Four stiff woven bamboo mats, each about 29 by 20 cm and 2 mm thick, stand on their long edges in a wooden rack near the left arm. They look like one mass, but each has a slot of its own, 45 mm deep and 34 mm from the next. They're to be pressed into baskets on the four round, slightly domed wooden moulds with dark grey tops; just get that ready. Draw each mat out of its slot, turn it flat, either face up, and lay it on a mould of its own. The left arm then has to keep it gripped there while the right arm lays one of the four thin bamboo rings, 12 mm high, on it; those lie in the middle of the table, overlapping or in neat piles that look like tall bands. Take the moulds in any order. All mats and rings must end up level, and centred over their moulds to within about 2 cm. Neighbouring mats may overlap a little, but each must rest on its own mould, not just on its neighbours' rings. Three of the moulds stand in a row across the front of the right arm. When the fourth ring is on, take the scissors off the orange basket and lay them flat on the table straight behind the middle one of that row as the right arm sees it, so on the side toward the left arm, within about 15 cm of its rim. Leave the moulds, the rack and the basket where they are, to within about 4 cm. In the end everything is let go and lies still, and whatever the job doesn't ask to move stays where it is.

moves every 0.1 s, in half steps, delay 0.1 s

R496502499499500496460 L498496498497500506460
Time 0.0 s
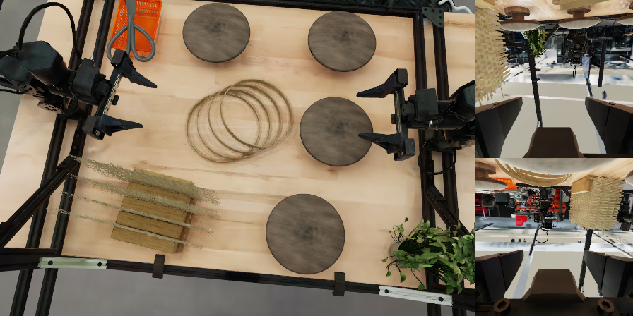C575 R562660314400502500500504400080 L459658316596498473527495596080

R494502501497502494460 L495492495497500510460
R484506502494504487460 L487482492493500521460
R474508500493504481474 L482476487492502531473
R458512500489508474486 L473470478490502541485
R448516499488510470500 L468468471492502545495
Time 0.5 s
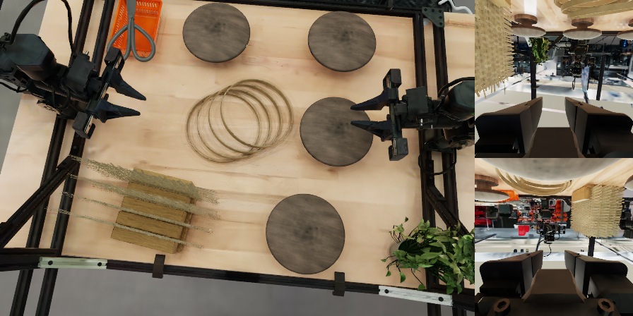C575 R558662314401513503498501400025 L455654314595513471528505596024

R436522499484512468500 L466472469496500544500
R430526496484514468500 L467476463499502540500
R420528495484516470500 L464480457502502533500
R414530496484520470500 L462480454504502527500
R406530497482522471500 L458484452509502519500
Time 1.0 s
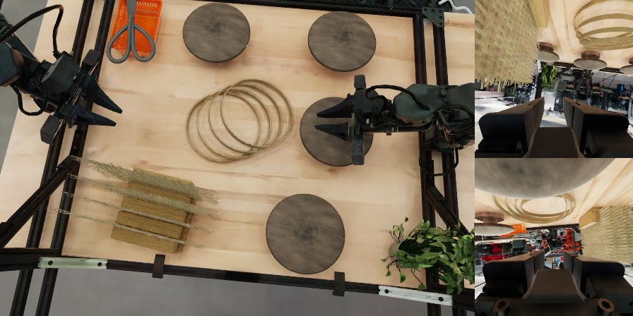C575 R541669314410542511484491402023 L446648305585543469527516595022

R402532495481524473500 L456486452512500516500
R400534496481526477500 L454492449515498510500
R398534496481528479500 L458500450515496506500
R400536494482528481500 L465508459516496502500
R404532493484526486500 L470512466512496500500
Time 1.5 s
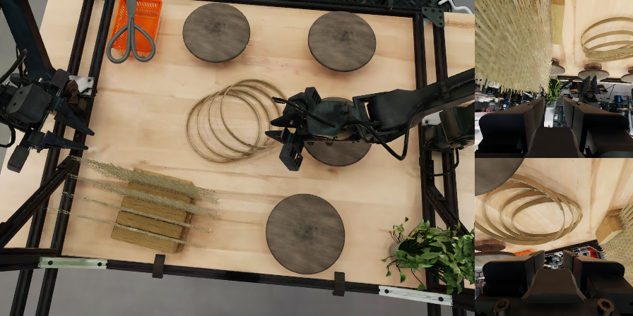C575 R516679313425563521460482410023 L436647292580555475524508597022

R422526495487522490500 L479510477508496499500
R438520497491518493500 L488504486504498501500
R460514499495512495500 L495502493
R474510498496508497500
R490504499
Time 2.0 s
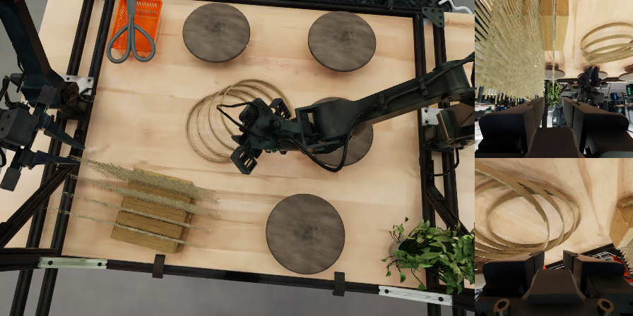C575 R501685312434570527445479419023 L432649288580557481523501597022

hold
hold
hold
R500514500 L504510501
R500526500 L506520499
R498538498 L515536496
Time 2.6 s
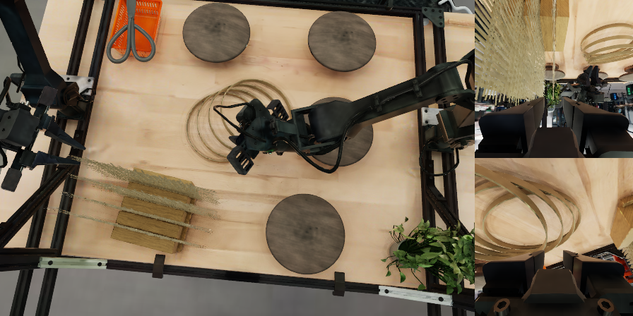C575 R499686312434570527444479420023 L432649288580557481523501597022

R498544498 L519546495
R500534500 L519542495
R500518500 L513536496
R500508500 L508524497
L506516499
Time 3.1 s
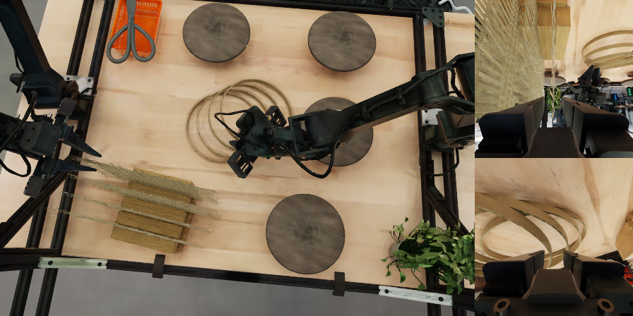C575 R499694312434570527444479420023 L436659287580557481523501597022

R500500500500500500478 L504508501502500498478
R500500500500500500478 L500502500500500498478
R500500500500500500489 L500500500500500498490
hold
hold
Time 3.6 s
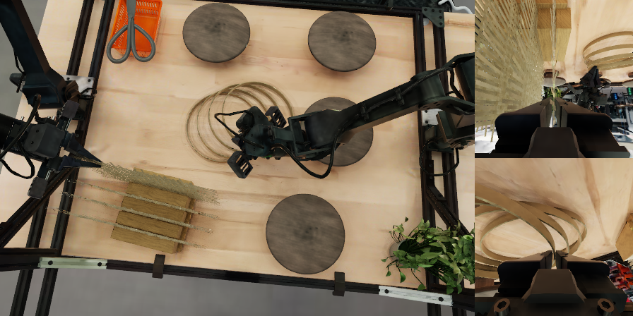C575 R499694312434570527444479420003 L437661286580556481523501597001

hold
R500496500 L500492500
R500492500 L500484500
R498480502 L500464500
R495470503 L500448500
R491468505 L500436500
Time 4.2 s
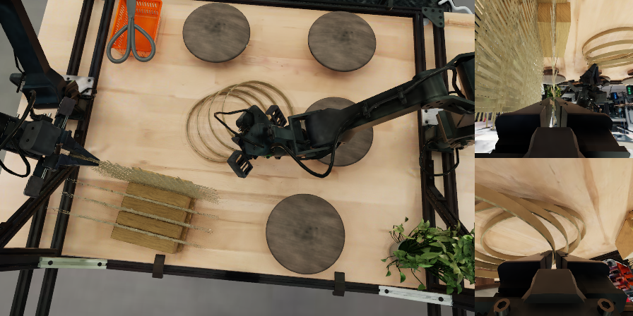C575 R499692312434570527444479420003 L437656286580556481523501597001

R489472507 L500432500
R489480507 L500446500
R493488505 L500466500
R496492501 L500486500
R498496500 L500496500
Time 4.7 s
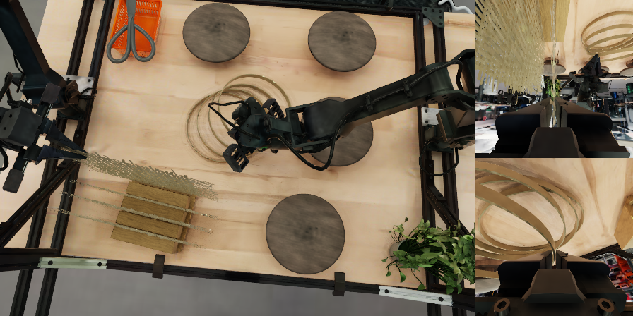C575 R497688314434570527444478420003 L437644286580556481523501597001

hold
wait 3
R497488504506498501499
R499476510510496499499
R496452532517486494499 L507500509506500497500
R493436548521480491499 L514498516511502493500
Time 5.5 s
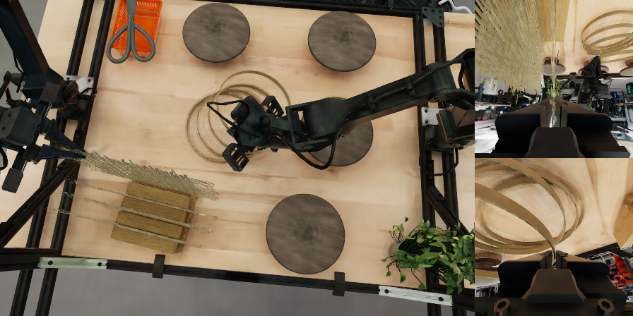C575 R497684315434570529446483418003 L437643287581556481523500597001

R490432573516466486499 L531498539524502485500
R490440587507456481499 L545498557536500477500
R491446596501452480499 L554510576550494475500
R492450590500452484499 L557520585560490476500
R491456580502454488499 L557532587563484482500
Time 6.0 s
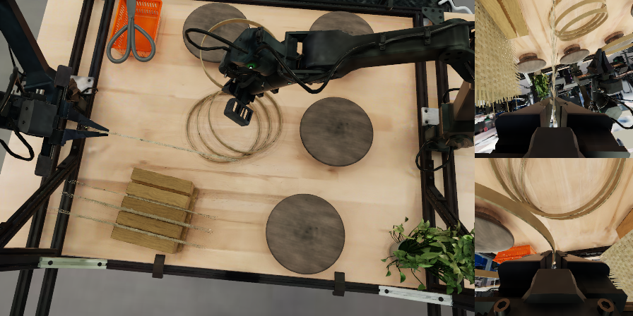C575 R494670333436576515470494405003 L445644297588548494521474594001

R492460574503456492499 L555540586562480486500
R494468560505466497499 L551546584559476494500
R497476548502472500499 L547548581557474498500
R498484530500482502499 L542546578550474501500
R499490520500488502499 L540546576546472502500
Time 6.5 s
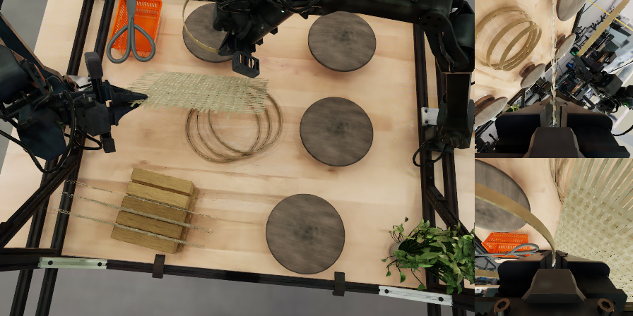C575 R492661351439579494504496400003 L459655321588532535501425566001

R499496508500494500499 L536542574544474506500
L532540573539474507500
L529534571535476509500
L527532570531476510500
L525530568529478512500
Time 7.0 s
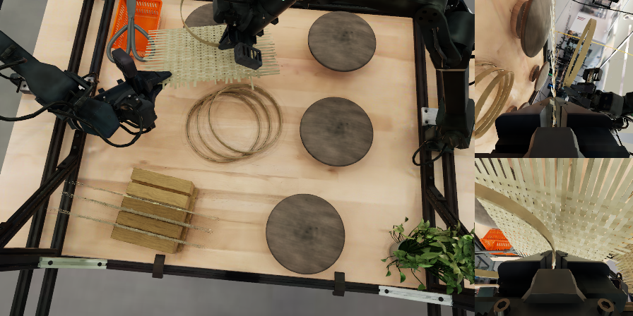C575 R492661353439579491508495400003 L466664338577521560495408539001

L525530566526480514500
L524528562522484515500
L522528560520488515500
L516524549516490512500
L511518540513492510500
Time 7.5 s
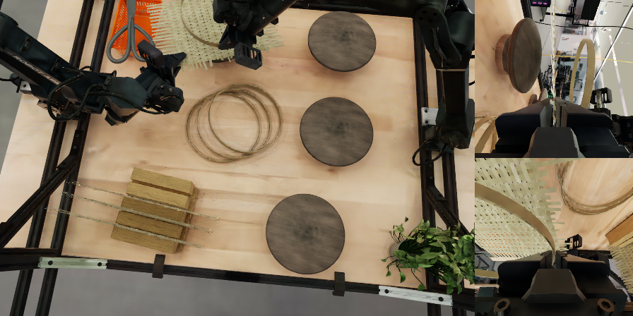C575 R492660353439579491508495400003 L472672355563515576503401517001

L506512527507496505500
L503508519506498503500
L501504506
hold
hold
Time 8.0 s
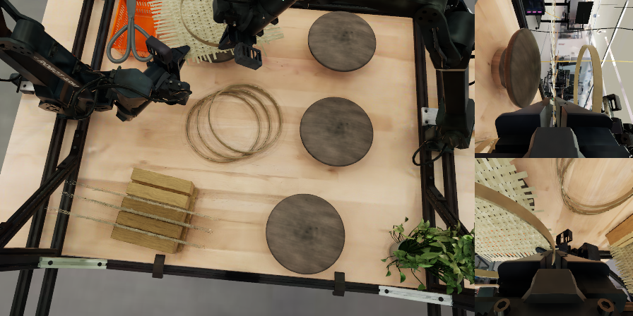C575 R492661353439579491508495400003 L473674360561513578507401511001

hold
hold
R498506502 L498504498
R495512505 L495508493
R490526513 L495522495
R487534518 L496536497
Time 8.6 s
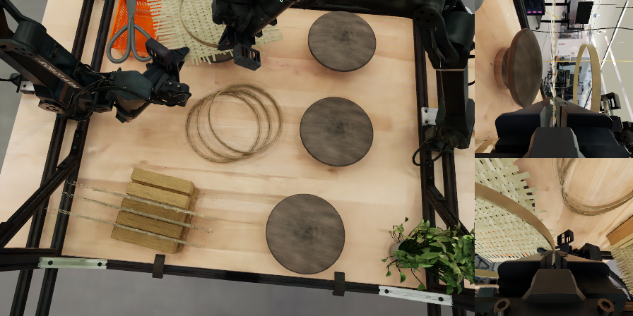C575 R491662353439579491508495400003 L473676360561513578507401511001

R482548526 L498538500
R480556530 L500534502
R481554524 L500526502
R487548520 L498522500
R490536511 L500516500
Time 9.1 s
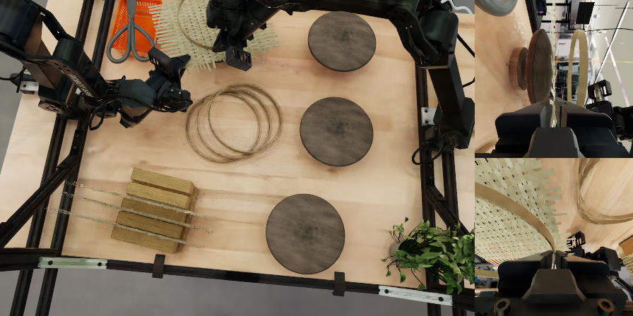C575 R487675359439579491507495400003 L472683359560513579506401511001

R495530503 L500512502
R498526502 L500506500
R498524500
R500518500
R500514500
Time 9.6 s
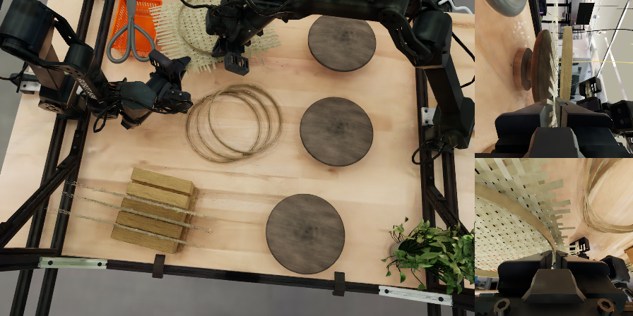C575 R487682360439579491508495400003 L472685360560512579506401511001

R500506500502500500521
R500502498502500500521
R500500498500500500516
hold
hold
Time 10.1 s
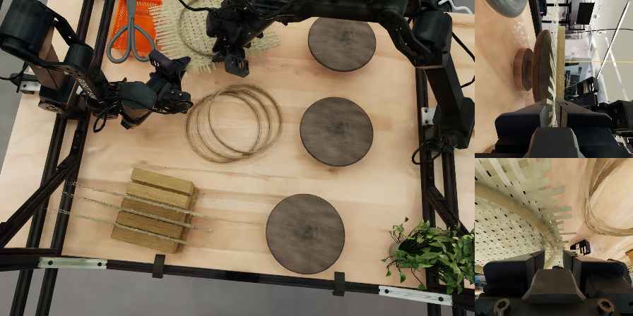C575 R487683361439579492507495400022 L472685360560513579507401511001

hold
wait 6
R500492500 L500500500500500500540
R500488500 L500500500500500500540
R500474500 L500500500500500500535
R502466500 L500500500500500500515
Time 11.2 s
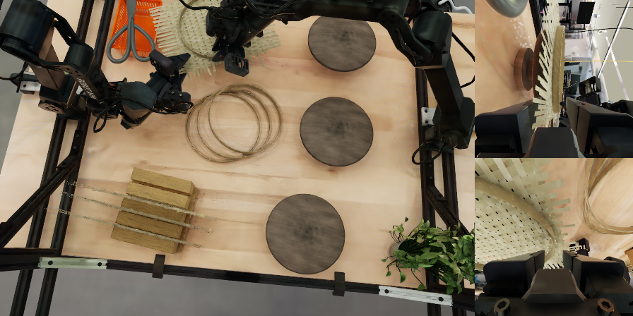C575 R487681360439579492508495400022 L472685359561513579507401511035

R503470492 L499500490
R502480488498504498500 L499498480
R502494470495510491500 L500498460
R504502458493516489500 L499498445
R504512438492522485500 L499494445
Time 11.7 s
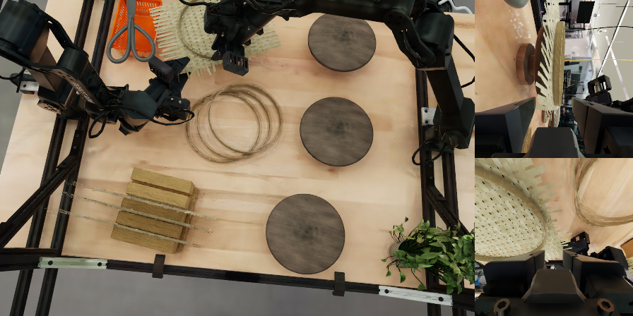C575 R487677356442581492504493400022 L472685354561513578507401511044

R506516426488526482500 L498492455498500500500
R508522414486530482500 L494480459493504495500
R510522413488534484500 L488472456487510492500
R508522410490534486500 L482464453477516489500
R510526411490534486500 L478460453471520488500
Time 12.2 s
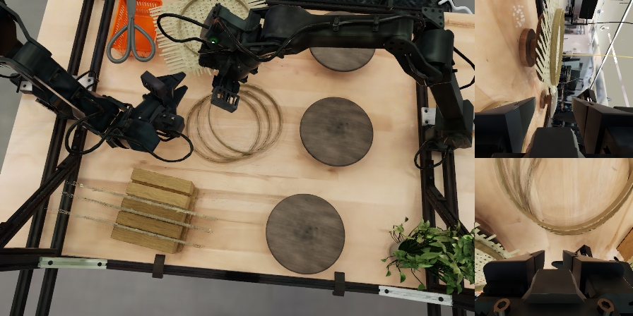C575 R488681337453588498478486403022 L471681342565515575504401516044

R509524417489534488500 L472460452461522489476
R511524419491532489500 L470458452457524488476
R510520429493528491500 L464456451451524491485
R506518438495524495500 L463452446448526495500
R505514452496518497500 L455446445444524498500
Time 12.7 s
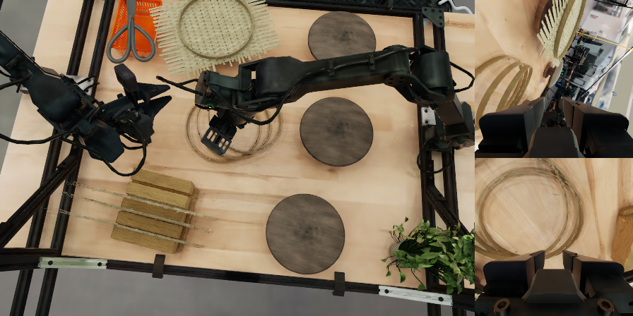C575 R491686316461592504452483414022 L464670330580531552501413550021

R505510462496516497500 L449444445439522500500
R503508476496510497500 L443440444437520505500
R502504486498508498500 L441436441436518507500
R501502494 L438436437438512510500
L439438433440508512500
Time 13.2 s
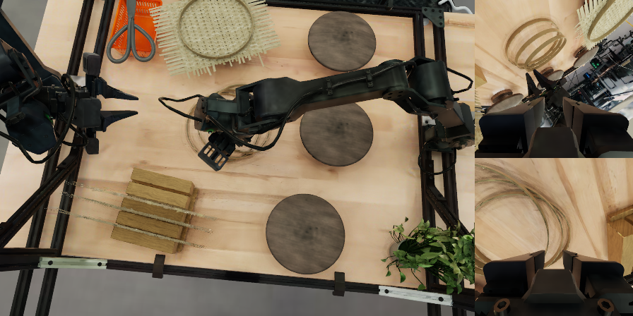C575 R492688309463593506444483419022 L451656315584551516515449585021

L441448417444504512500
L442456405450502513500
L444476393460500509500
L447492390469500506500
L455508403484502500500
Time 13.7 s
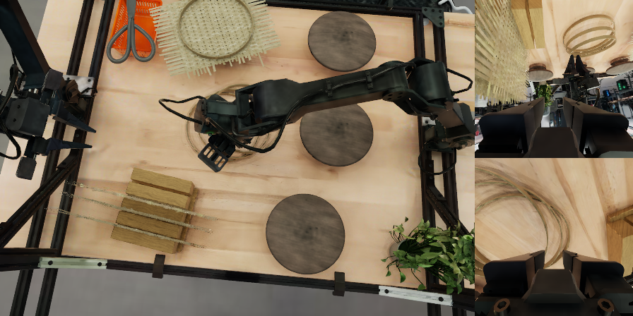C575 R492688309463593506443483419022 L437646292580559490519491598021

L465514420495504495500
L479514447501504494500
L488510468503504496500
L496504487
L497500494
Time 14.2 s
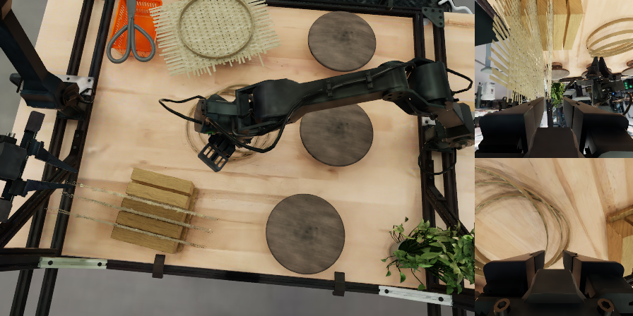C575 R492688309463593506443483419022 L430649277581557486522494597021

L500500500
hold
hold
hold
hold
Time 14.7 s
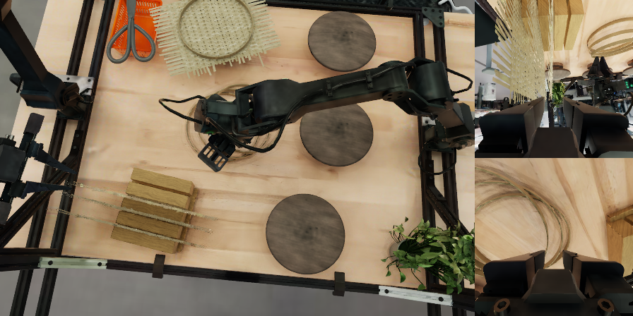C575 R492688309463593506443483419022 L430649276581556485522493597021

R500512500 L501500506500500500513
R498524502 L503502510500500500513
R498538500 L503514508500500500508
R498542500 L503522505
R500534498 L504526501
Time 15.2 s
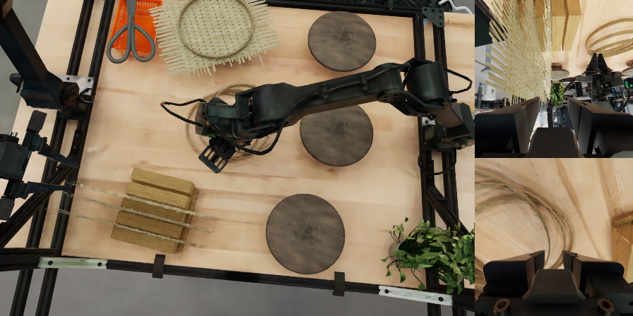C575 R492694309463593506443483420022 L430651278581556485522493597033

R500522498 L504526501
R498508500 L504528503498500502500
L502526502496500501500
L504526503492500501488
L504528503490500503488
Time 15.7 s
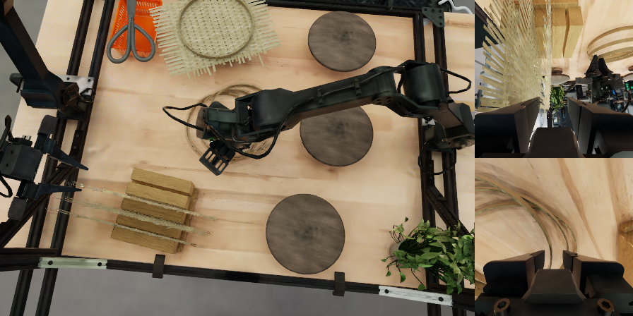C575 R492698309463593506443483419022 L431657278581557484522495597031

L504520503492500503492
L502514502496500501500
R500500500498500502478 L500506500498500500478
R500500500500500500478 L500502500498500500478
R500500500500500500489 L500500500500500500490
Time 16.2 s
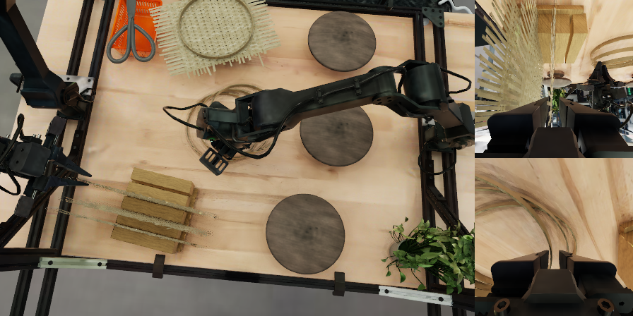C575 R492698309463593506443483420008 L432661279580557481522500597006

hold
hold
hold
R502496500 L500492500
R500490500 L500484502
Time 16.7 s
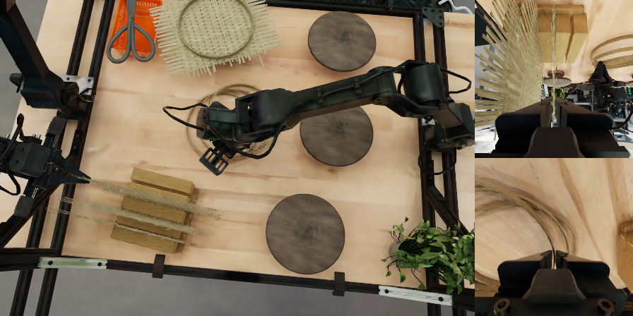C575 R492698309463593506443483419003 L432660279580556481522500597001

R500480500 L500464502
R500470500 L500448502
R502466500 L500436502
R500466500 L500430500
R500476500 L500448500
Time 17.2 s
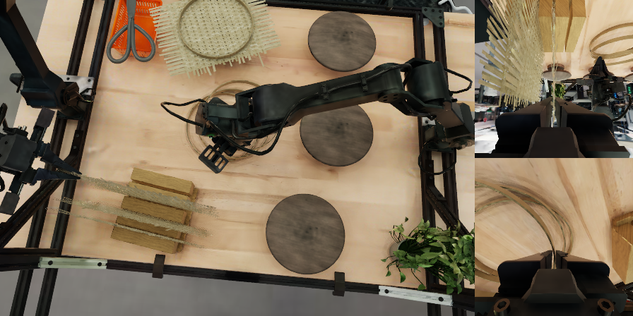C575 R492692309463593506443483420003 L432649279580557481523500597001

R500484500 L500466500
R500494500 L500486500
L500494500
hold
hold
